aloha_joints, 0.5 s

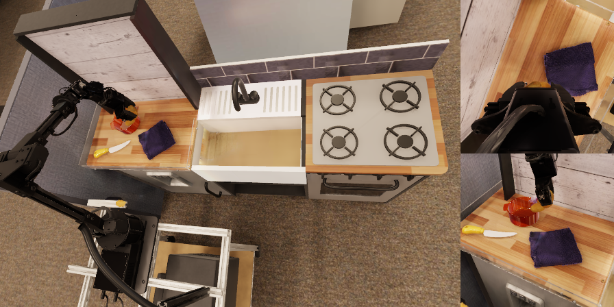R joints 12 13 12 -17 60 86, 346 26 96, 10 -26 -96, -92 -39 0, 34. Camera -1 -501 700, 31 30 -90, 10 -96 -28
[0.207, 0.229, 0.216, -0.302, 1.054, 1.500, 0.67]

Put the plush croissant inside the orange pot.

[0.357, 0.249, 0.233, -0.428, 0.970, 1.479, 0.00]
